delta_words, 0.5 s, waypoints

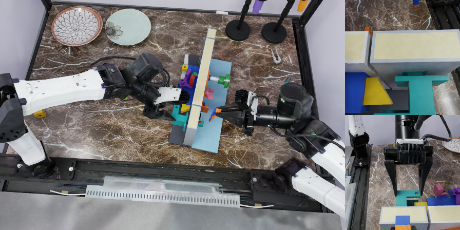R 146 664 288, -94 26 21, 22 0 98, 11. L 18 758 330, 71 69 -16, -22 0 -98, 51. Camera 926, 2 92 39, 100 -2 0

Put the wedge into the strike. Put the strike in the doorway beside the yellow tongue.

R right 0 tipaway 0 close 11 L right 5 down 1 near 1 tipaway 0 close 11
